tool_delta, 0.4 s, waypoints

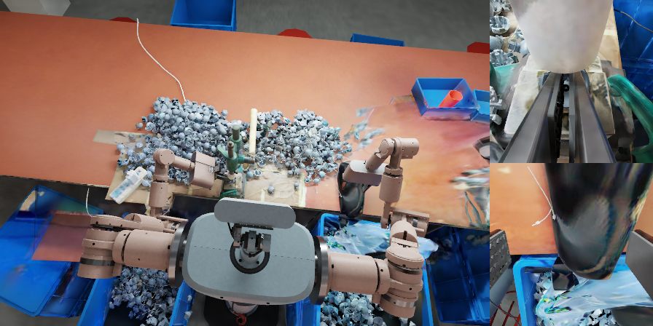R 497 1136 520, 0 100 -1, 99 -1 -14, 82. L -49 1184 582, 82 57 -1, 0 -1 -100, 3. Camera 1259, 2 87 49, 100 -2 0

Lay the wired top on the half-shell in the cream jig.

R500500500 L500500501500498501515
